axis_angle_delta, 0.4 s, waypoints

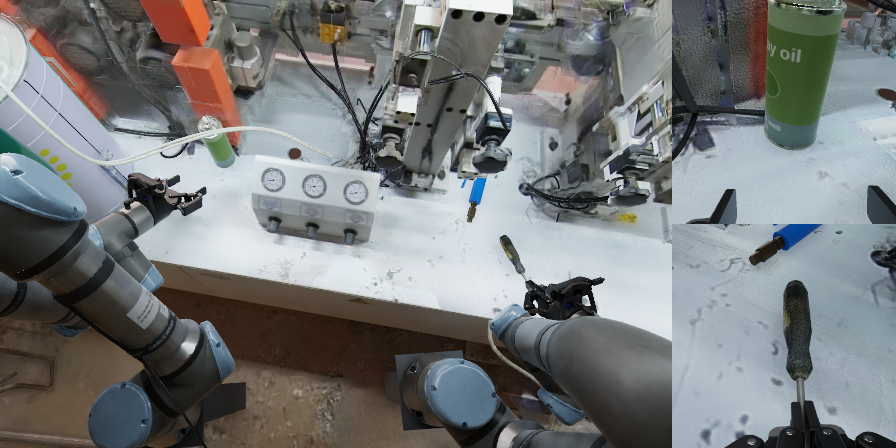R 214 -567 56, 65 9 -75, 25 -96 10, 6. L 551 270 57, 72 -49 -50, -52 -85 10, 88. Camera 39 -81 994, 37 -2 -93, -7 -100 0

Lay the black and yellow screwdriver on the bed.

right position: 0.0 0.0 0.0; rotation: 0.91 0.30 -0.27 0.1; gripper: 0.0
left position: 0.4 -1.2 -0.5; rotation: 0.17 -0.74 -0.65 0.9
